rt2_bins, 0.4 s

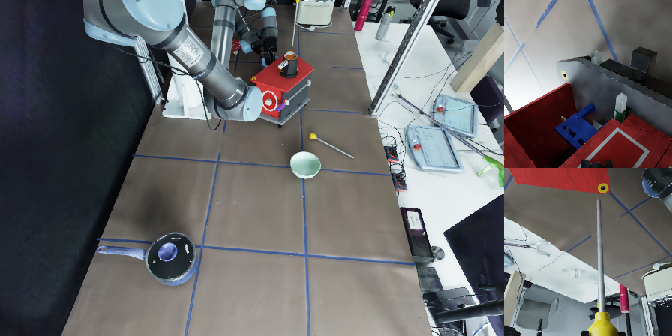R 507 124 513, 58 54 -61, -70 71 -4, 28. L 430 74 162, 13 -82 -56, 44 55 -71, 16. Camera 404 -1125 1024, -3 57 -82, 100 7 1

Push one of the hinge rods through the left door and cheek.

0 128 128 122 129 129 127 254 128 128 128 128 128 128 255
